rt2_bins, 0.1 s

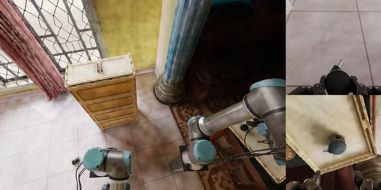R 219 -802 625, 53 -3 -85, 5 100 0, 67. L -300 326 85, -10 46 -88, 98 21 0, 50. Camera -124 43 1628, 54 -3 -84, -6 -100 0

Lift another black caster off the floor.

0 128 128 128 128 128 128 60 129 127 128 128 127 130 225
